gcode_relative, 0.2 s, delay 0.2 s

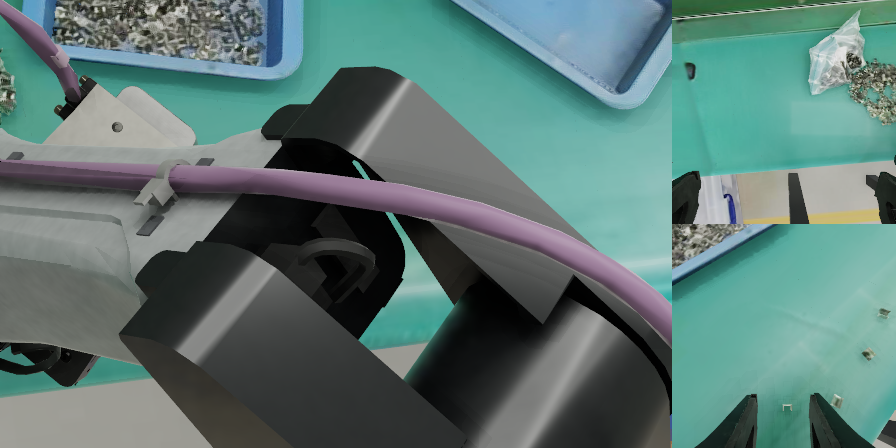R 302 -45 33, 51 -47 -72, -67 -74 0, 26. L 275 277 316, 49 1 -87, 2 -100 -1, 90. Camera 3 3 714, 40 -23 -89, -9 -97 21

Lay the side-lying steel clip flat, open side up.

T1 G91 G1 X-0.3 Y0.6 Z0.3 A0.0 B-0.1 C0.0 S26.1
